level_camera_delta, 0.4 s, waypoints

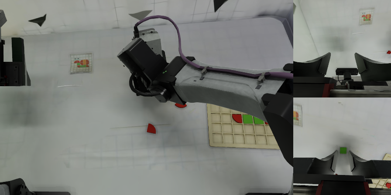R -6 652 323, -16 78 61, 97 1 25, 41. L -336 534 271, 1 91 42, 100 0 -2, 87. Camera 682, -2 92 39, 100 2 0

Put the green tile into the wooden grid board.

R501515497497500499499 L500500499501500500500
